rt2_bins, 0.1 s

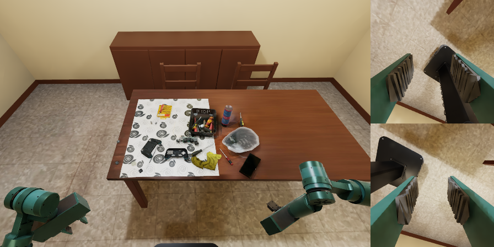R 218 -319 288, 5 1 -100, 45 -89 1, 36. L 210 400 289, 0 -1 -100, 61 -79 1, 46. Base. Head 0 48. Camera 63 3 1022, 66 0 -75, -1 -100 0

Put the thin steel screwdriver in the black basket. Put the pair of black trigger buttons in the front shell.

0 128 128 128 128 128 128 140 128 128 128 128 128 128 108 132 128 128 128 128
